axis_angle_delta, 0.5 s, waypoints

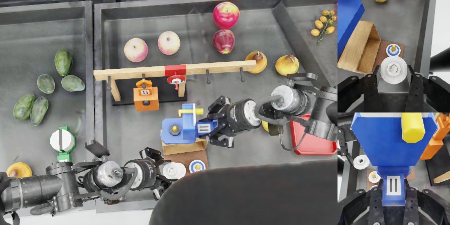R 344 -52 209, 0 62 -79, 100 -1 0, 39. L 242 41 134, 17 -57 -81, -95 -32 3, 52. Camera 101 48 1053, 33 0 -94, -1 -100 0

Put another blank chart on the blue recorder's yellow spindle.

right position: 0.0 0.0 0.0; gripper: 0.0
left position: 3.9 1.9 10.6; rotation: -0.03 0.44 -0.90 3.2; gripper: 4.6
